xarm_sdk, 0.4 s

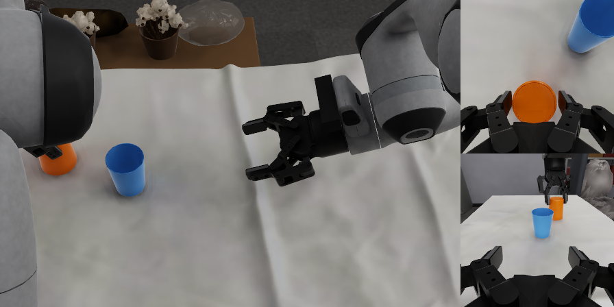R 540 -25 103, 3 95 -31, 100 -3 0, 85. L 627 305 65, 8 -37 -93, -98 -21 0, 60. Camera -119 57 946, 61 -5 -79, -8 -100 0
right.set_servo_cartesian([540.5, -25.0, 102.7, -179.1, -71.7, 87.4])
right.set_gripper_position(848)
left.set_servo_cartesian([627.3, 304.9, 64.9, 179.8, -22.0, -77.8])
left.set_gripper_position(603)

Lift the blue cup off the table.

left.set_servo_cartesian([622.5, 310.7, 105.7, 179.6, -22.3, -77.8])
left.set_gripper_position(850)
